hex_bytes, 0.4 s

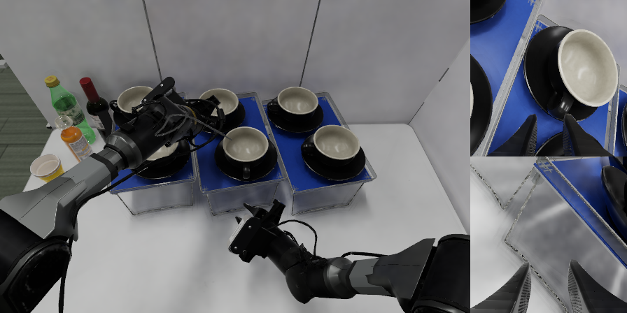R 20 623 316, -49 42 77, 54 -55 64, 29. L -86 495 485, 12 72 68, 77 -50 39, 21. Camera 732, 0 79 61, 100 0 0

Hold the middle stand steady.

7F269794570D7EFB9AB5B9338AF8F19519439A8C97
